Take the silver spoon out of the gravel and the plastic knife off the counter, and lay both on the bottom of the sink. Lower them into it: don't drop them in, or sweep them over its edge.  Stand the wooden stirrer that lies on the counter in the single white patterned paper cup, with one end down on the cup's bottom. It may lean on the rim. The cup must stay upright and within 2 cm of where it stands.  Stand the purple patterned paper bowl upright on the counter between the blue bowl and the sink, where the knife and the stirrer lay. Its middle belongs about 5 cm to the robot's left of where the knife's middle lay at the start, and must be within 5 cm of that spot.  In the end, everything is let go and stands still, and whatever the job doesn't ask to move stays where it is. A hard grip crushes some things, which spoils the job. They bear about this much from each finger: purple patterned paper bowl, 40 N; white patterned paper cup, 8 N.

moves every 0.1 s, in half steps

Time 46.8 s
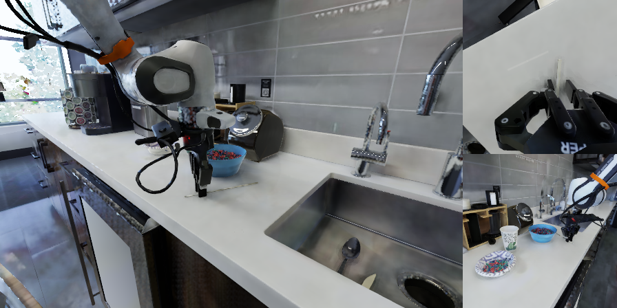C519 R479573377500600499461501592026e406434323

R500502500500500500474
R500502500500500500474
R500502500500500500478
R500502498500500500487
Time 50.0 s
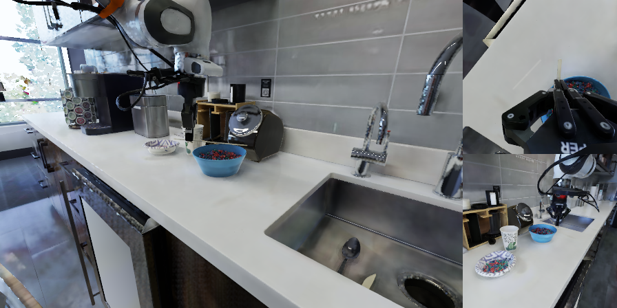C519 R468543404489599502500498600004e399432322

R460450602501532522496
R460450602501532522496
R462450604501532524496
R464450606501532524496
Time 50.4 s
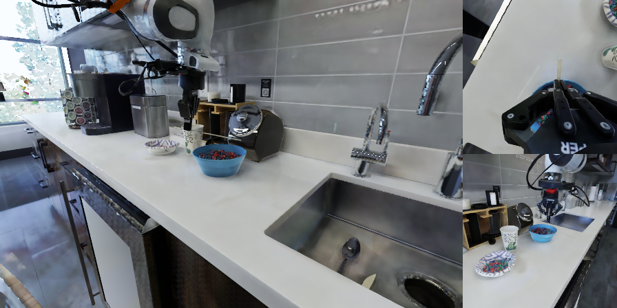C519 R465538417483598505518498598004e402434327

R464450606501532524496
R464444602505528526496
R460438600508526530496
R457430595514520533496
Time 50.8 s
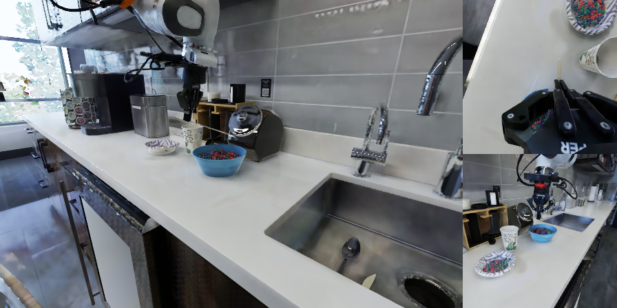C519 R462533429475596511533498594004e406436332

R457424591516518537496
R455420591520516537496
R457418589520514539496
R457418589522514539496
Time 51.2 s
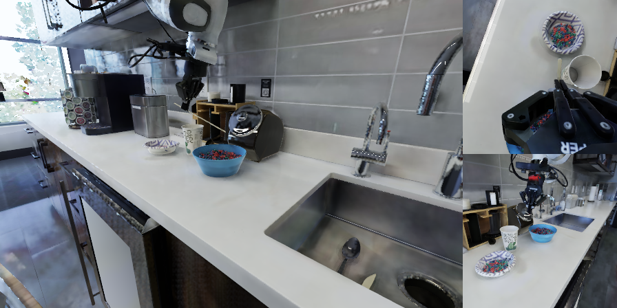C519 R459526440465591521541495591004e409437335

R459418588522514541496
R461418590524514543496
R461416590525514545496
R463414592527516545496
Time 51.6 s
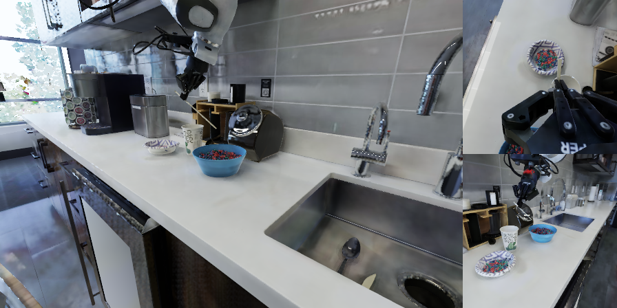C519 R456517452451580536552493585004e412440338

R465412592529516546496
R467412590529516548496
R469414586531516548496
R472422576529514544496
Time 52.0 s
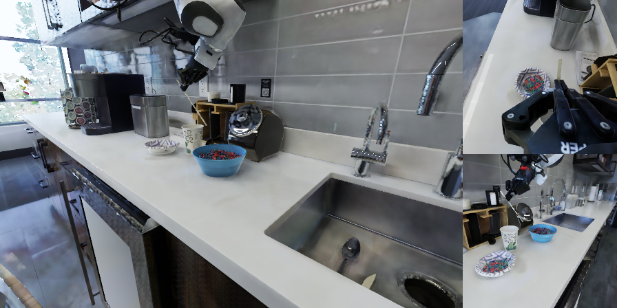C519 R454509464442563552563495577004e415442340

R474432564524512539496
R475440554522508533496
R477444545520506527496
R480450541517506523496
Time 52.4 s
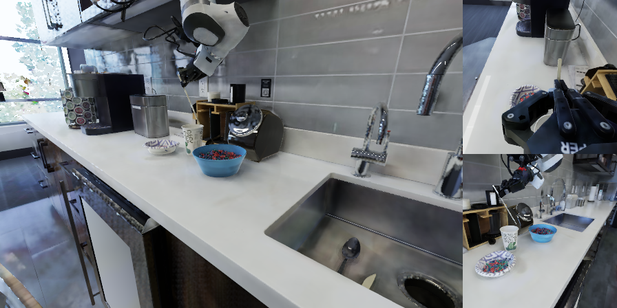C519 R453506470438552559568498573004e417443342

R482454537517506521496
R484458537519506521496
R484462537519506521496
R484466535519506519496
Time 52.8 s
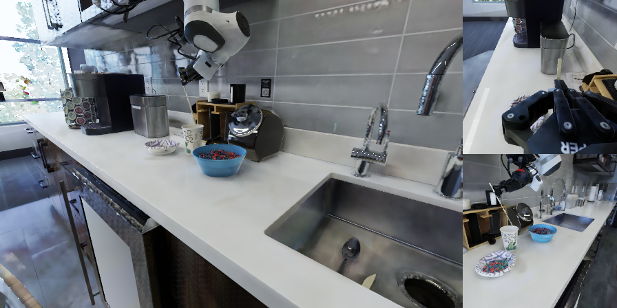C519 R452505473436542565572501570004e419445343

R486466529517504515496
R485466521515502509496
R485466517514500505496
R485464515514500503496
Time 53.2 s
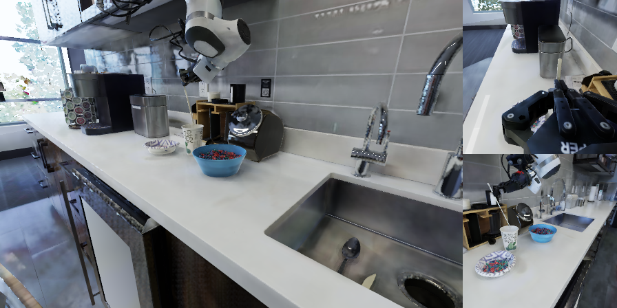C519 R452505475436538566573504568004e420445343

R485464513514500501496
R485464513512498501496
R486470509510498501496
R490476505506500500496
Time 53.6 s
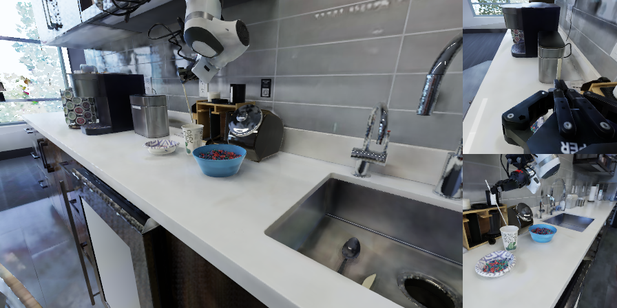C519 R451503477435535568573501569004e420445343

R494482500
R498488496
R498496496
R498502496
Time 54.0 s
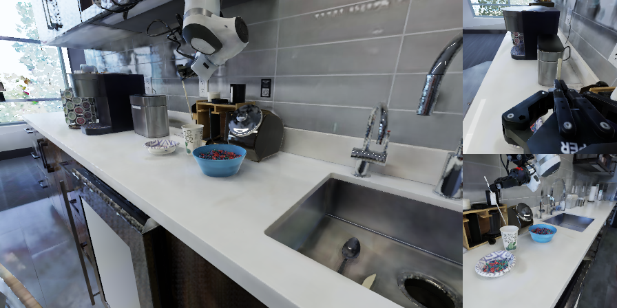C519 R451500477436534568573499569004e419445343

R498504496
R498506496
R500504496
R500502498
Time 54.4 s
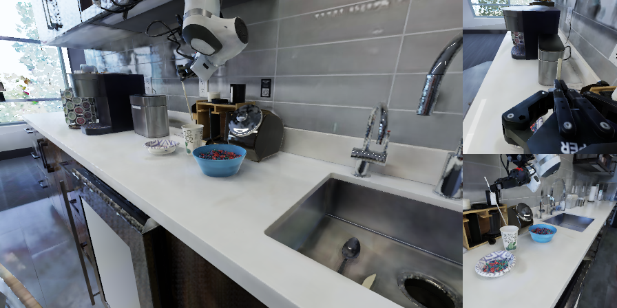C519 R450501477435534568573500569004e419445343

hold
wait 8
R502522496
R504540492
R505564488
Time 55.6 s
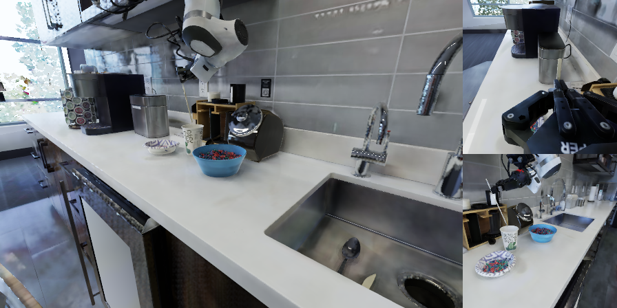C519 R451503475436535568573501568004e419445343

R509580485
R511588487
R513590489
R510566495
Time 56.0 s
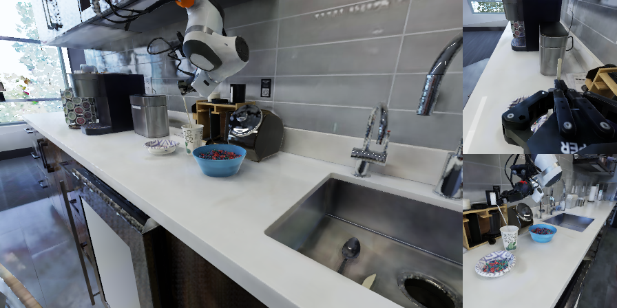C519 R451515472436535568573501568004e421446343

R510558499
R510550501
R510548501
R508542502
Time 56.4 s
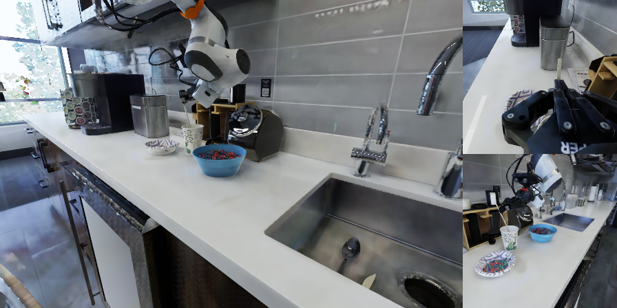C519 R452522470436535568573501568004e422447344

R508538504
R508532504
R508528506
R508526506
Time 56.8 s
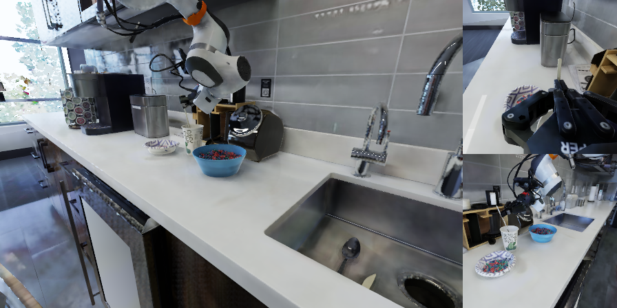C519 R452526469436535568573501568004e423448345

R506526506
R506526508
R506524508
R506518508
